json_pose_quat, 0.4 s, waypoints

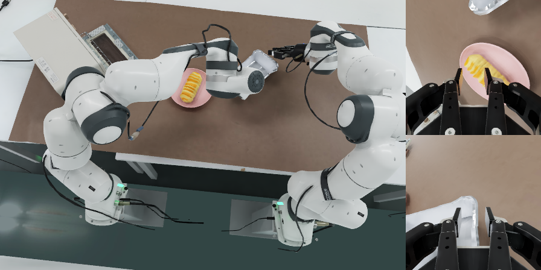R 651 -256 95, 36 75 -56, 67 -63 -40, 35. L 471 -4 124, 46 40 -79, -80 -19 -56, 36. Camera -145 -10 1166, 32 2 -95, 10 -99 1
{"right": {"position": [0.651, -0.256, 0.095], "rotation": [0.340, -0.841, -0.267, -0.325], "gripper": 0.035}, "left": {"position": [0.471, -0.004, 0.124], "rotation": [0.313, -0.768, 0.553, -0.075], "gripper": 0.036}}

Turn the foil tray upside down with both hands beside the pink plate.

{"right": {"position": [0.658, -0.251, 0.104], "rotation": [0.349, -0.836, -0.264, -0.332]}, "left": {"position": [0.474, -0.041, 0.125], "rotation": [0.394, -0.633, 0.666, -0.032], "gripper": 0.035}}
